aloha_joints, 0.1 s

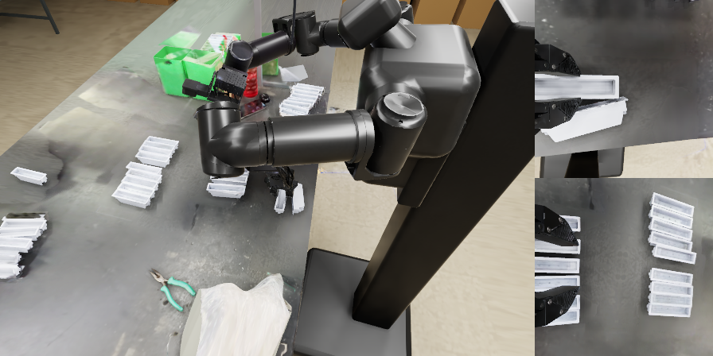R joints 106 -151 -102 -89 -134 41 -71, 516 -44 172, 33 6 -94, 19 -98 1, 56. L joints 82 155 45 -124 89 30 19, 238 15 40, 1 -32 -95, -100 -8 2, 28. Camera 82 711 893, 20 -65 -73, -96 -29 0
[1.423, 2.708, 0.782, -2.163, 1.546, 0.526, 0.335, 0.27, 1.844, -2.629, -1.779, -1.547, -2.340, 0.713, -1.236, 0.54]

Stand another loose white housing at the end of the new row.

[1.387, 2.690, 0.790, -2.196, 1.567, 0.539, 0.332, 0.20, 1.844, -2.629, -1.779, -1.547, -2.340, 0.713, -1.236, 0.55]
